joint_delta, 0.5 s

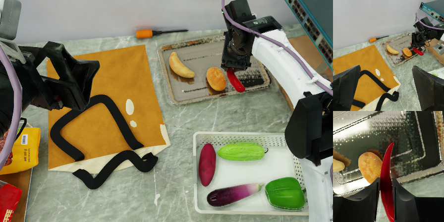R joints 15 138 128 -54 11 25, 534 -193 83, 47 -9 -88, -23 -97 -2, 18. L joints -21 65 93 -37 5 -6, 304 171 457, 90 -42 -15, -40 -91 11, 88. Camera 21 38 804, 46 -3 -89, -8 -100 -1

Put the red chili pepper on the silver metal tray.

R471666669577578583482
